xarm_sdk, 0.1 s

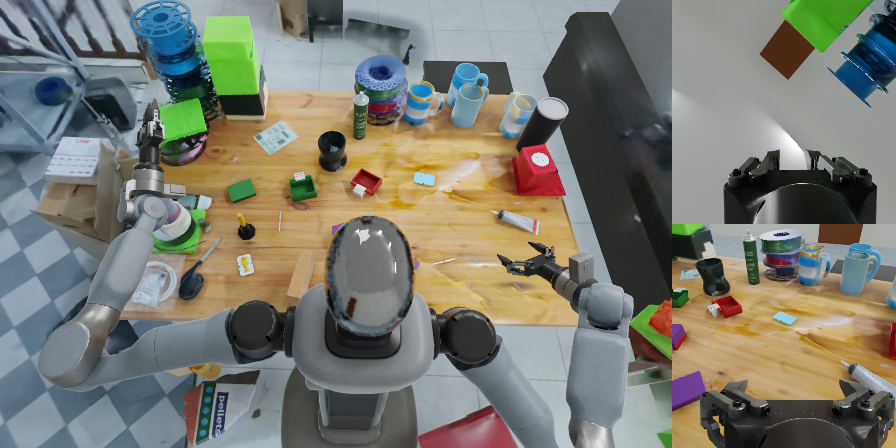R 293 -446 218, 74 32 -60, 38 -92 -2, 103. L 568 540 488, 96 7 29, 14 76 -64, 30. Camera -190 39 1229, 48 2 -88, 2 -100 -1
right.set_servo_cartesian([292.7, -445.8, 218.2, -178.4, -53.4, 21.1])
right.set_gripper_position(850)
left.set_servo_cartesian([567.6, 540.3, 488.1, -65.7, 45.5, -68.0])
left.set_gripper_position(245)

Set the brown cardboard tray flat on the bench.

left.set_servo_cartesian([579.7, 477.7, 481.1, -58.6, 53.8, -71.0])
left.set_gripper_position(239)
